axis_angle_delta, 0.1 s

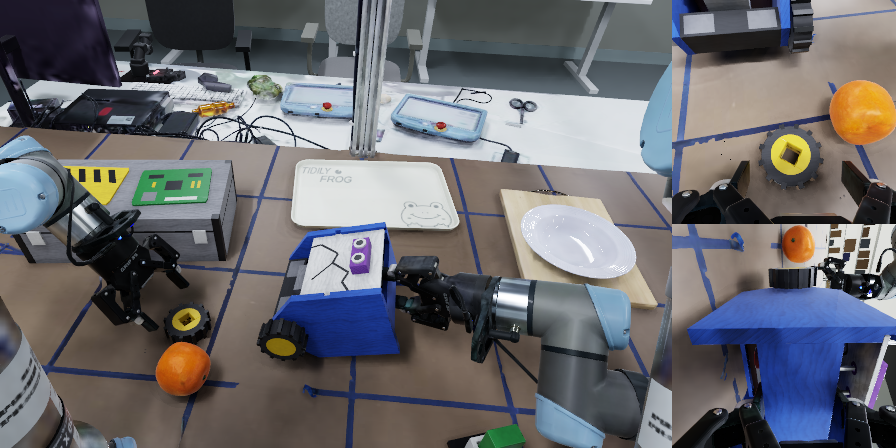R 441 -41 111, 36 87 -32, 2 34 94, 62. L 411 307 53, -11 -56 -82, -98 20 0, 88. Camera -30 24 642, 76 3 -65, 7 -100 4

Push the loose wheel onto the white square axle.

right position: 0.0 0.0 0.0; rotation: 0.95 -0.26 0.14 0.1; gripper: 2.2
left position: 0.1 -0.3 -0.1; rotation: 0.08 0.01 -1.00 7.4
